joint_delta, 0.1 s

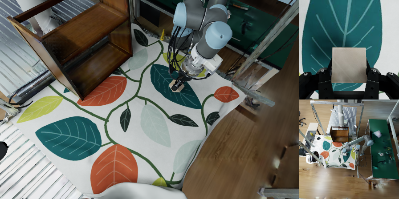R joints 22 -105 123 -103 -101 -66, 288 164 55, 0 -20 -98, 100 1 0, 50. Camera 774 312 756, -41 -26 -87, -61 79 5

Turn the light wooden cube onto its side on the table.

R598603443567370630477
